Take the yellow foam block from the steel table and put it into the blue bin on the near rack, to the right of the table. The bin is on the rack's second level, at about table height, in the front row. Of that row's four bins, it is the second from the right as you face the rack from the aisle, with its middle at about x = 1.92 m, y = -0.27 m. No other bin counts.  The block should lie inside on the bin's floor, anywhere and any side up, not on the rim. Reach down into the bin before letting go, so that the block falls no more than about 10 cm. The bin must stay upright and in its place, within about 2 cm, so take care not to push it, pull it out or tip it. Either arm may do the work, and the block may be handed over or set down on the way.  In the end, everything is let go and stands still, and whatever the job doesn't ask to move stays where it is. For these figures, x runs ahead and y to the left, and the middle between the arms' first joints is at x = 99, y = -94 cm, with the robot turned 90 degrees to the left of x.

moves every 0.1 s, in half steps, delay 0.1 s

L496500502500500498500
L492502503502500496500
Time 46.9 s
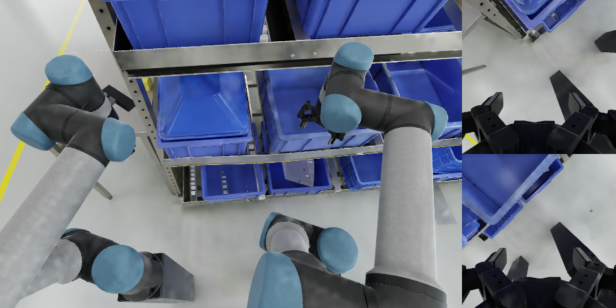C560 R565670363500600500579500439085 L415668353500600502581501441085

L471506516505500484500
L450512529508502474500
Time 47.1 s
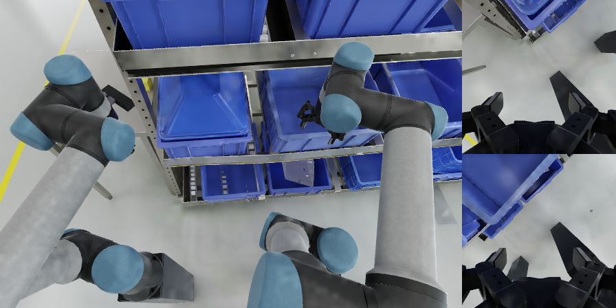C560 R565670363500600500579500439085 L414668353501600503581501441085

L424520563513506461500
L404528592515512451500
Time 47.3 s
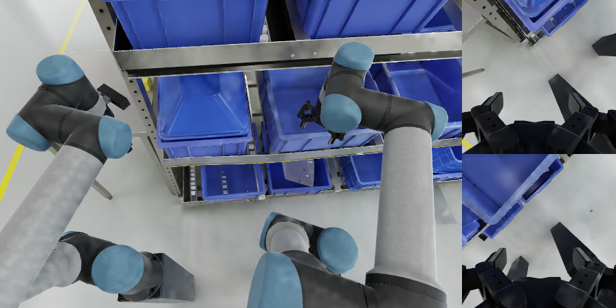C560 R565670363500600500579500439085 L411668355507600504581497441085

L391536627518518443500
L384544655520522441500
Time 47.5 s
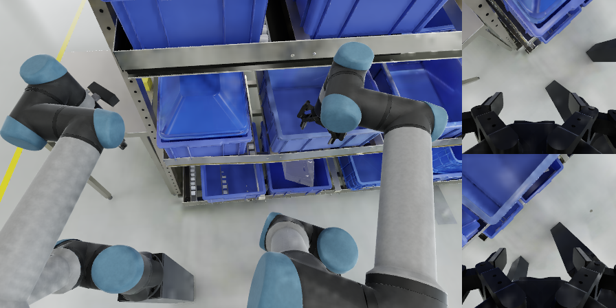C560 R565670363500600500579500439085 L406670361518598507578490438085

L382552675522524441500
L384562687522524443500
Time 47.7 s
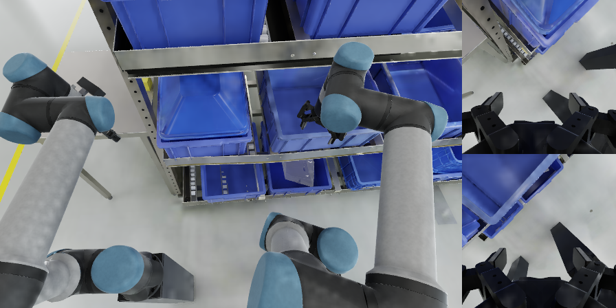C560 R565670363500600500579500439085 L399672371531595509573483434085

L387572693521524447500
L391582695521524451500
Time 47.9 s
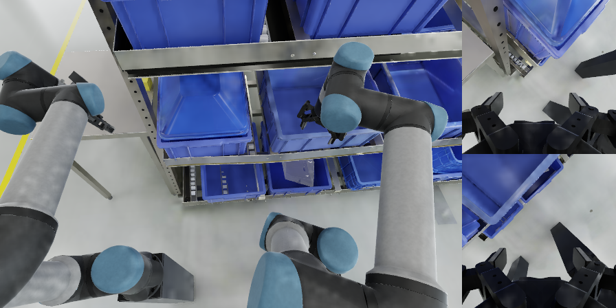C560 R565670363500600500579500439085 L393676382542590511567477430085

L399590698521524455500
L407596700523524459500
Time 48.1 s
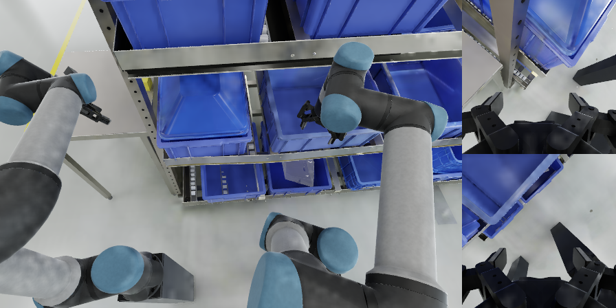C560 R565670363500600500579500439085 L386680394552585513561474425085

L421598703522524463500
L430600706522526465500
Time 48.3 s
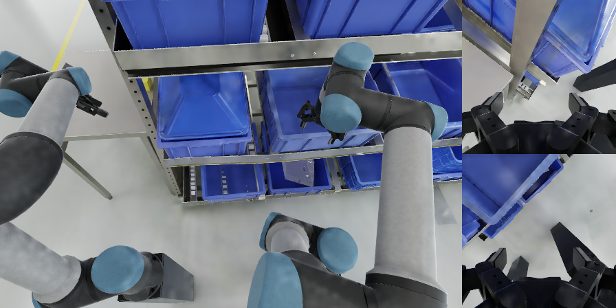C560 R565670363500600500579500439085 L381686407559580514555473421085

L448600709522528469500
L462600712524528473500
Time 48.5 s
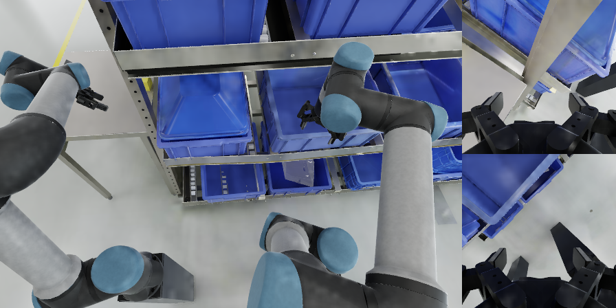C560 R565670363500600500579500439085 L377691419565575514549473417085

L480598713523530479500
L494594714525530484500
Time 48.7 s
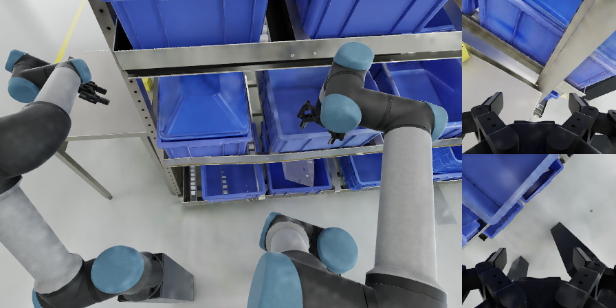C560 R565670363500600500579500439085 L375697432570570514542475413085

L512592715525530488500
L524590714527530492500
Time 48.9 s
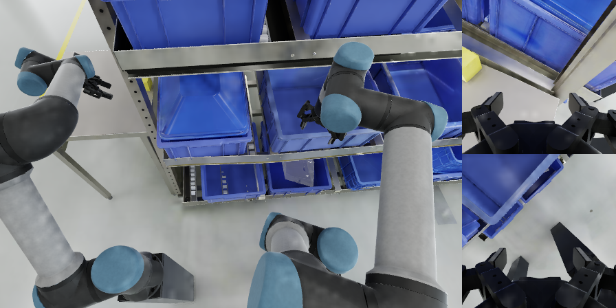C560 R565670363500600500579500439085 L374702445573567513536479409085

L537588705526528496500
L543588697526526498500
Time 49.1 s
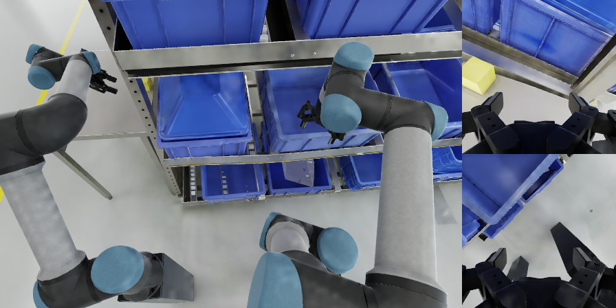C560 R565670363500600500579500439085 L376707459574566512530484406085

L545582673526524500500
L544576651524520502500
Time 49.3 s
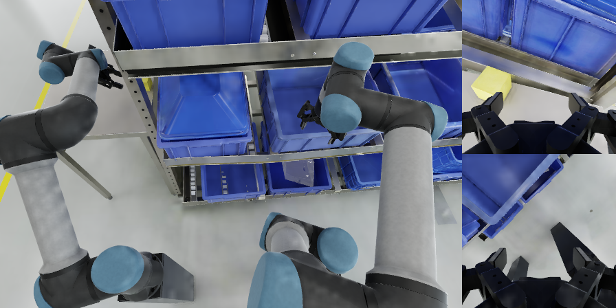C560 R565670363500600500579500439085 L378712471575565512525489404085

L539562615520516501500
L532552586516512501500
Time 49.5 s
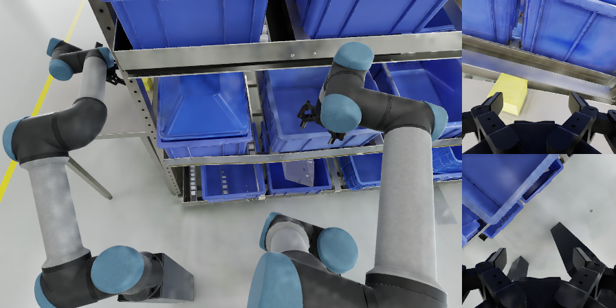C560 R565670363500600500579500439085 L380716480575565513521495402085

L522538556512508501500
L516528535508506501500
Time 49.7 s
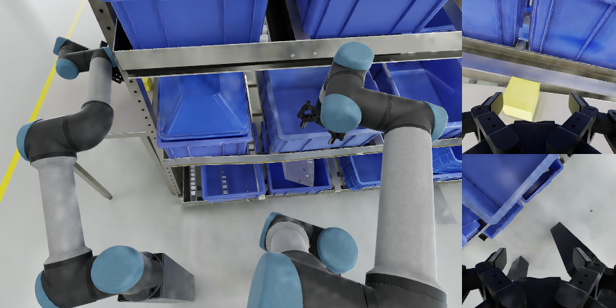C560 R565670363500600500579500439085 L382718484575564513519498402085

L511520519
L507514509
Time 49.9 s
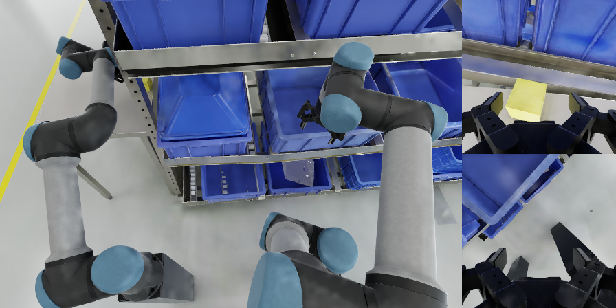C560 R565670363500600500579500439085 L382719486575564514518500402085

L506510502
L504508500
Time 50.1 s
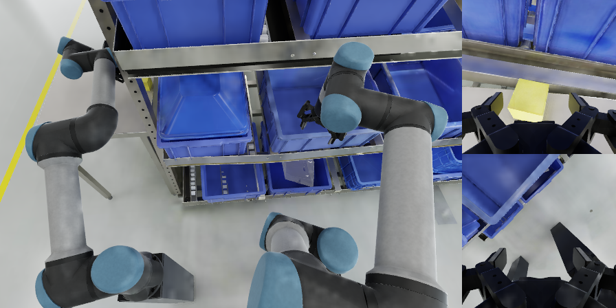C560 R565670363500600500579500439085 L383720487575564514518501402085

L504508500
L504508500
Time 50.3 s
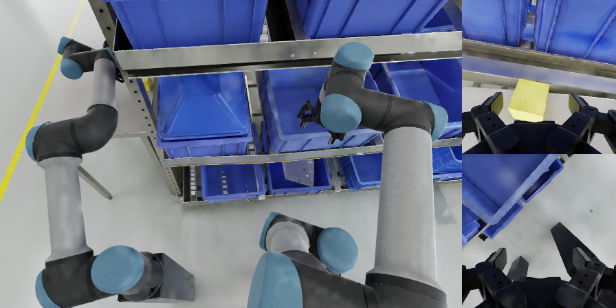C560 R565670363500600500579500439085 L383720487575564514517501402085

L504508498
L504508498
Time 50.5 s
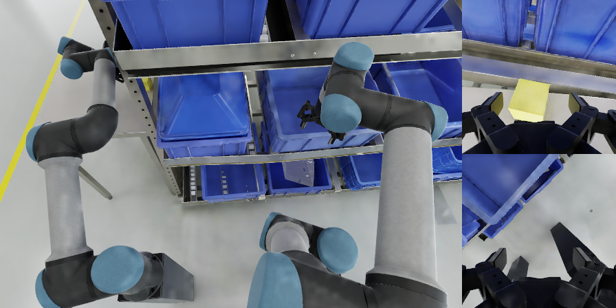C560 R565670363500600500579500439085 L383720487575564514517501402085

L504508498
L504508498
L504508498
L504508498
L504508498
L504508498
L504506498
L502506498
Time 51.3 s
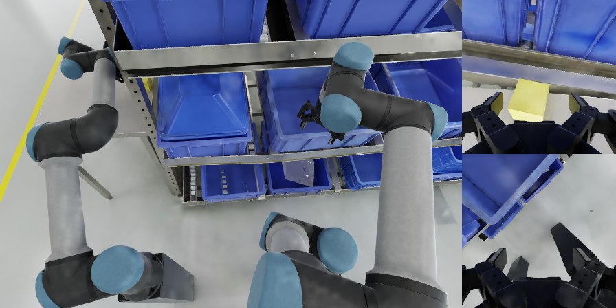C560 R565670363500600500579500439085 L383720487575564513517500402085

hold
hold
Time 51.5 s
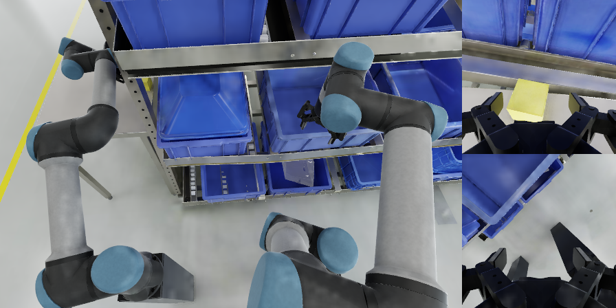C560 R565670363500600500579500439085 L383721487575564513517500401085

hold
hold
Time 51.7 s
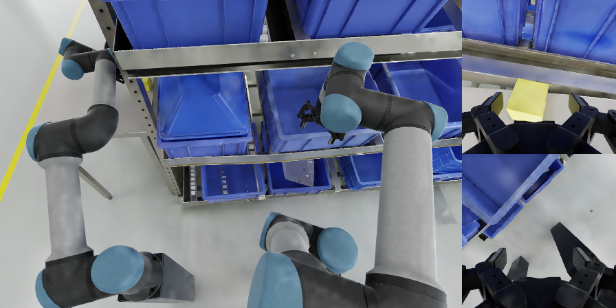C560 R565670363500600500579500439085 L383721487575564513517500401085

hold
L492508503500498500500
L486516507500496500500
L487546513500492500500
L491574521500490500500
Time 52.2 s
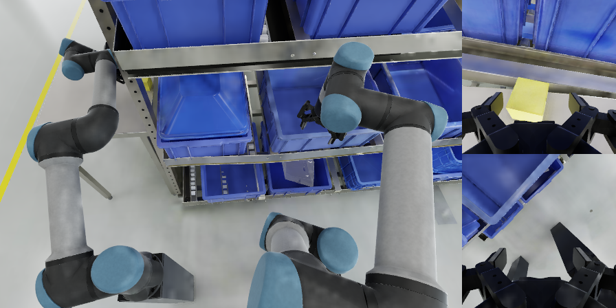C560 R565670363500600500579500439085 L383722487575564514518500402085

L515584523500490500500
L537588522500492500500
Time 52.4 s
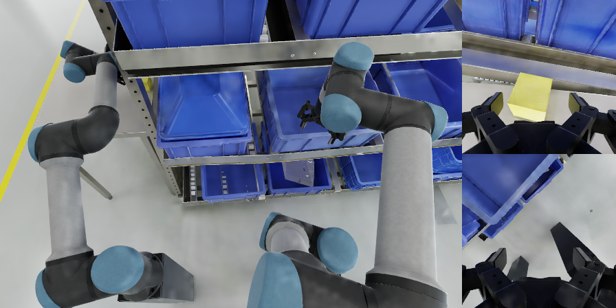C560 R565670363500600500579500439085 L382727488575564515520500402085

L545576519
L547562515
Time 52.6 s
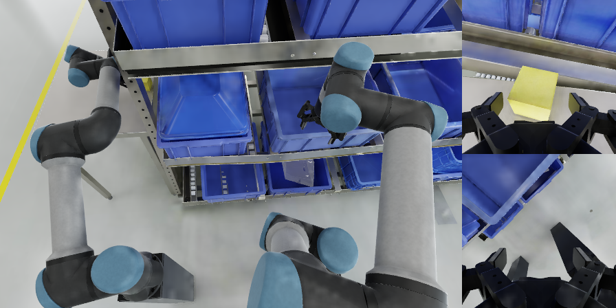C560 R565670363500600500579500439085 L385732490575564517521500402085

L536542508
L524528506
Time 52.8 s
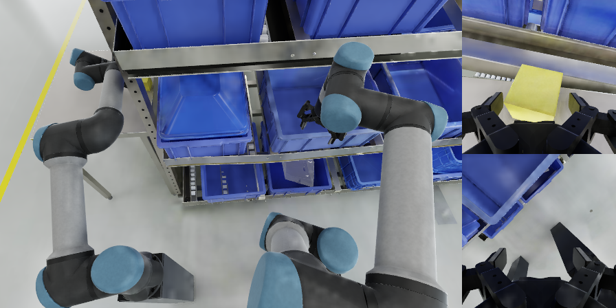C560 R565670363500600500579500439085 L388735491575564517522500402085

L514516503498500500460
L508510501498500500460
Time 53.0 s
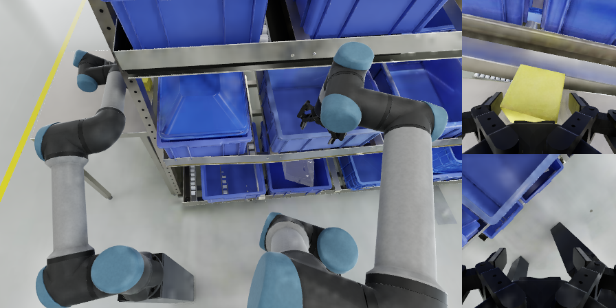C560 R565670363500600500579500439085 L389737491575564517522500402085

L504506500498500500460
hold
